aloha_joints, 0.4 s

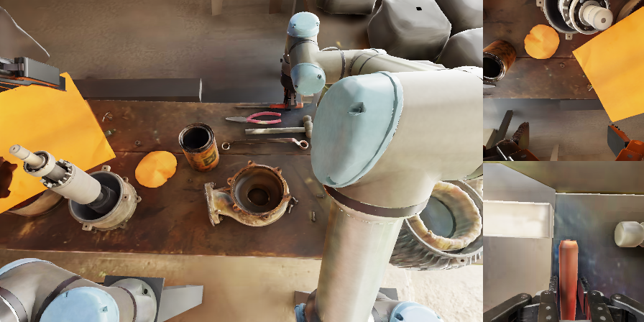R joints 94 -55 90 -126 -90 -88, 653 -127 17, 0 -1 -100, -100 -5 1, 26. L joints 73 -125 112 -105 -81 -14, 381 373 417, 48 2 -88, 0 100 3, 87. Camera 81 -8 755, 43 4 -90, 4 -100 -3
[1.276, -2.190, 1.957, -1.825, -1.415, -0.241, 1.00, 1.645, -0.955, 1.573, -2.200, -1.577, -1.542, 0.30]

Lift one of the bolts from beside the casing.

[1.276, -2.190, 1.957, -1.825, -1.415, -0.241, 1.00, 1.651, -1.041, 1.567, -2.107, -1.602, -1.525, 0.40]
